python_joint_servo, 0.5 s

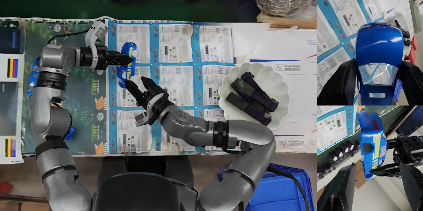R joints -58 -47 79 -30 -75 24 38, 296 27 156, 69 59 -42, -24 74 64, 52. L joints -76 37 -42 57 -55 64 -60, 363 56 140, 13 -86 -49, -41 -49 77, 48. Camera 143 3 872, 12 -5 -99, 0 -100 5
right.servo_j([-1.008, -0.813, 1.375, -0.517, -1.314, 0.428, 0.661])
right.gripper.move(0.052)
left.servo_j([-1.334, 0.650, -0.735, 1.000, -0.958, 1.115, -1.040])
left.gripper.move(0.048)

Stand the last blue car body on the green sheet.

right.servo_j([-1.013, -0.865, 1.359, -0.602, -1.302, 0.426, 0.699])
left.gripper.move(0.004)
